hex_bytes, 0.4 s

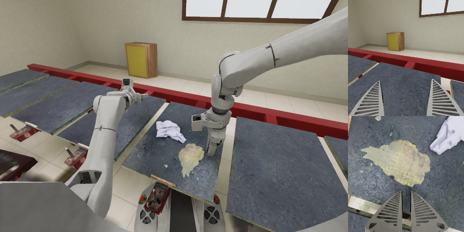R 158 536 403, 0 100 0, 6 0 100, 21. L -231 432 746, -5 43 90, 100 3 3, 119. Base. Camera 557, -1 62 78, 100 1 0

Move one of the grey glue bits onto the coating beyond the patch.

7F87E085A818800805D0180080080080080080002E800800800
